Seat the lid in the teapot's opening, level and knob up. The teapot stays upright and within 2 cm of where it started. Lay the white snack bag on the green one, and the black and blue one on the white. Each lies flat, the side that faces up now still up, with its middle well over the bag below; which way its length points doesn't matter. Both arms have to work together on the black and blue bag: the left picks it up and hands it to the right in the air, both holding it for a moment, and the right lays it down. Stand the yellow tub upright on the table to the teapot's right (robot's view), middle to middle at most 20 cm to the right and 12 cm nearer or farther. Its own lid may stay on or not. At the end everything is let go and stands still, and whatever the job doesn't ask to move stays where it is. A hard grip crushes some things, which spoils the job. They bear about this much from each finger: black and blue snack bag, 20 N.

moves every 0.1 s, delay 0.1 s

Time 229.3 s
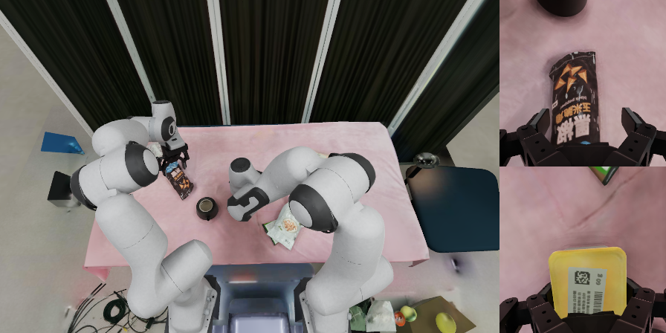C559 R491792377499600498455498411064e548645323 L415780412501591458423474441085e416656338

R501501502
R500501502
hold
hold
hold
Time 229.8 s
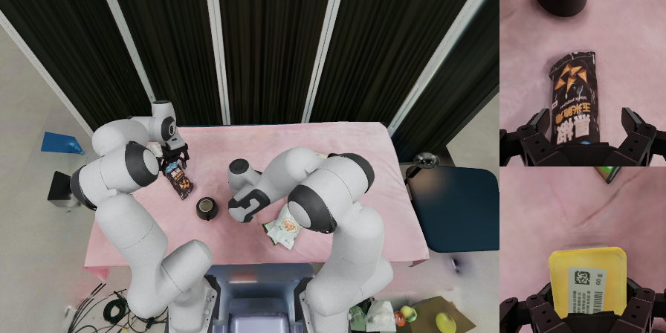C559 R491792377500600500455500411064e547645323 L415780412501591458423474441085e416656338

R501501500500500500521
R501501500500500500521
R501501500499500500521
R500501500499500500512
hold
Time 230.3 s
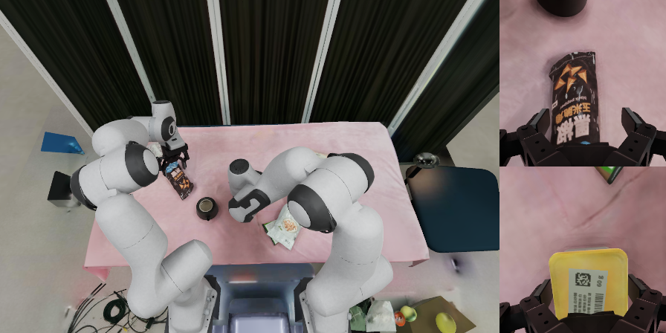C559 R492793377501600500455500411085e547645324 L415780412501591458423474441085e416656338

hold
R500498499
R500498499
R500498498
R500498498
R500498498
R500498498
R501491498
R501485498
R502478498
